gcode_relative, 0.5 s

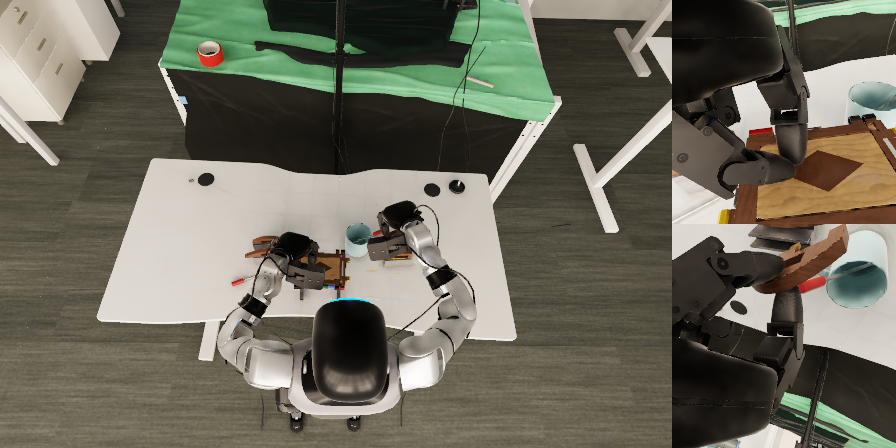R 363 -135 200, 2 -1 -100, 83 56 1, 10, tips 4 74 128, 3 92 123, -44 44 62. L 302 83 142, -2 -17 -98, -82 57 -8, 0, tips 19 -79 125, 19 -80 127, -33 -36 59. Camera -133 37 1129, 50 -3 -87, -1 -100 2

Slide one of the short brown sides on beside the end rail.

T1 G91 G1 X-27.9 Y36.7 Z-0.7 A-0.3 B0.6 C19.4 S0.0
T2 G91 G1 X-0.8 Y0.6 Z0.6 A0.0 B0.2 C0.1 S0.0
